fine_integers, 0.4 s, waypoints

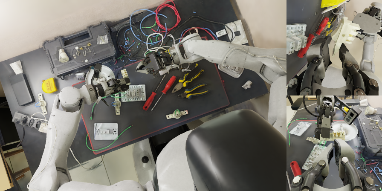R 411 78 163, 0 99 -17, 100 0 1, 2. L 386 140 131, 2 -93 -37, 28 -34 90, 13. Camera 250 111 1110, 6 -2 -100, -34 -94 0
41081,7773,16319,-13324,-13409,-11278,159,38572,14000,13068,19262,2931,-1668,1335

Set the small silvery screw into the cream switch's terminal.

41113,7780,16287,-13330,-13394,-11282,0,38555,12932,12719,19402,2959,-1682,0
